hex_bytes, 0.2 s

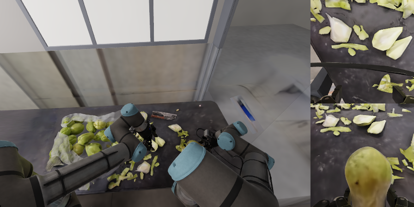R 283 859 423, -50 86 7, 24 6 97, 65. L -11 767 410, 41 91 -9, 22 0 98, 87. Camera 974, -1 71 70, 100 1 0

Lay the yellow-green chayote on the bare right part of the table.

59D7957B27B78BA7FEB64800800800800800800000
